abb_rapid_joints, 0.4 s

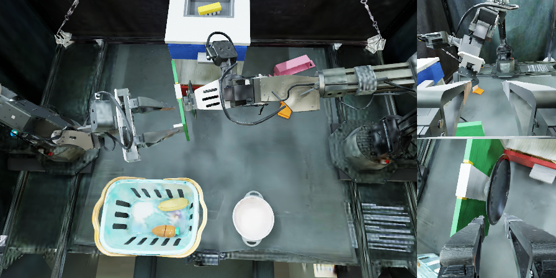R joints 0 6 6 -30 46 86, 72 35 204, 36 53 -77, 42 -83 -38, 21. L joints -26 -28 52 113 43 -114, -24 92 290, 23 -97 -7, -96 -22 -16, 40. Camera -244 3 777, 34 2 -94, 3 -100 -1
T_ROB_R: MoveAbsJ [-0.4,5.7,6.4,-30.3,46.3,85.5], vmax, fine, tool0;
T_ROB_R: g_MoveTo 20.8;
T_ROB_L: MoveAbsJ [-26.0,-27.9,52.3,112.8,42.9,-114.1], vmax, fine, tool0;
T_ROB_L: g_MoveTo 40.3;

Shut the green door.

T_ROB_R: MoveAbsJ [9.6,-4.9,25.4,-60.2,45.2,113.4], vmax, fine, tool0;
T_ROB_R: g_MoveTo 32.2;
T_ROB_L: MoveAbsJ [-32.4,-20.8,49.6,98.2,58.9,-114.4], vmax, fine, tool0;
T_ROB_L: g_MoveTo 31.0;
